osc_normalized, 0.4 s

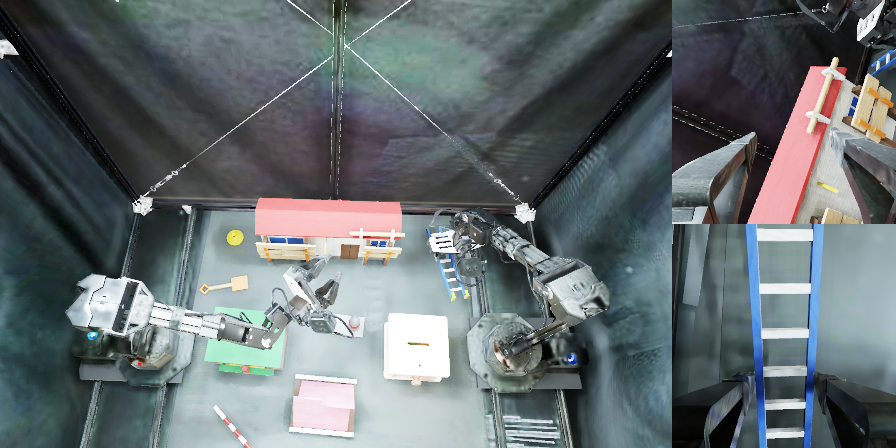R 253 -322 64, -13 6 -99, -19 98 9, 41. L 140 -1 279, 73 -68 -4, -40 -39 -83, 56. Camera -216 4 1238, 43 -1 -90, 2 -100 2

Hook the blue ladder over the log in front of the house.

[-0.439, 0.165, 0.342, 0.176, 0.487, -0.001, -0.09, -0.243, -0.241, 0.020, -0.540, -0.333, 0.018, -0.80]
